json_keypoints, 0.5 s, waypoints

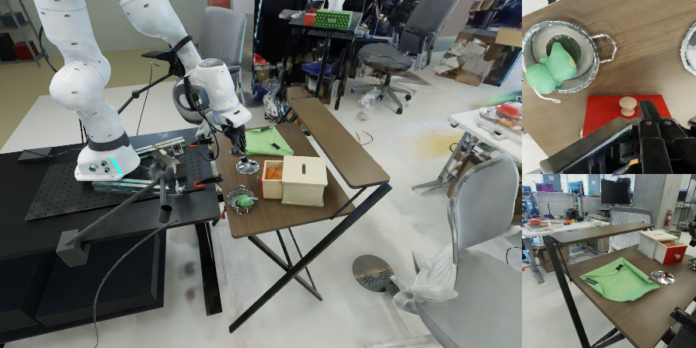R 456 -143 133, 22 -7 -97, 31 95 0, 0. Camera 352 -908 733, 16 74 -66, 98 -21 0
{"arm": {"points": [429.1, -134.8, 249.8, 452.8, -152.5, 133.1, 459.0, -133.5, 133.2]}}

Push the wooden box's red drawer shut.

{"arm": {"points": [429.6, -139.3, 238.5, 455.2, -157.7, 122.3, 461.5, -138.5, 122.4]}}
